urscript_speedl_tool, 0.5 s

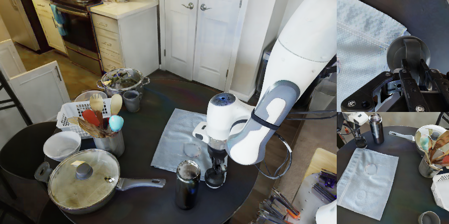R 180 723 501, 9 100 1, 19 -1 -98, 20. Camera 832, 0 65 76, 100 1 0

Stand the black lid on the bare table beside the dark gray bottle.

speedl(in_tool([-0.010, 0.066, 0.027, 0.00, 0.00, 0.00]), a=5)
rq_move(255)
